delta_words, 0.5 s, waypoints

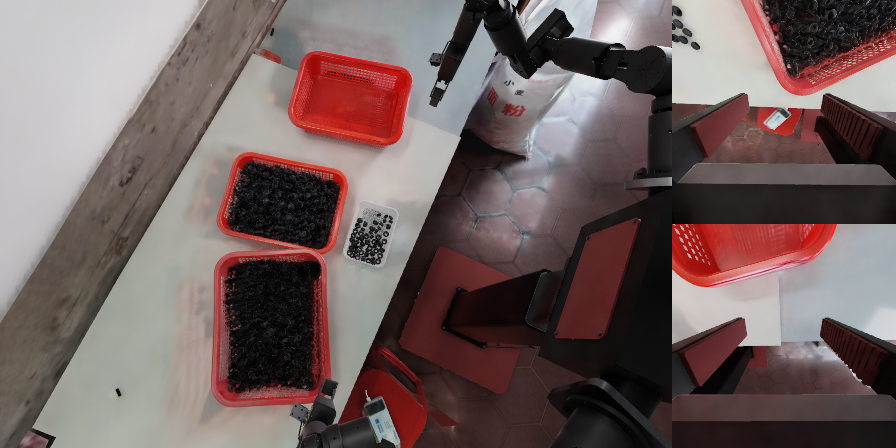R 293 1076 654, 1 100 1, 44 -1 90, 86. L -40 1061 -171, -3 100 3, 39 -2 92, 86. Camera 1245, 0 97 24, 100 0 0

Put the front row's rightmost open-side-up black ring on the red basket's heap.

R left 45 up 7 near 142 ccw 3 L right 1 down 1 near 2
